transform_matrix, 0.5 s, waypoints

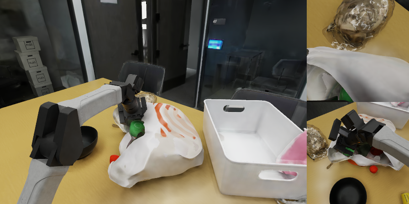R 562 97 73, 56 32 -76, 63 -77 14, 74. Camera 72 -319 510, 74 49 -46, 54 -84 -2
matrix: 0.540 0.627 0.561 0.562 0.556 -0.766 0.322 0.097 0.632 0.138 -0.763 0.073; gripper: 0.074

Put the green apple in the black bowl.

matrix: 0.540 0.628 0.560 0.562 0.557 -0.766 0.323 0.097 0.632 0.138 -0.763 0.073; gripper: 0.064
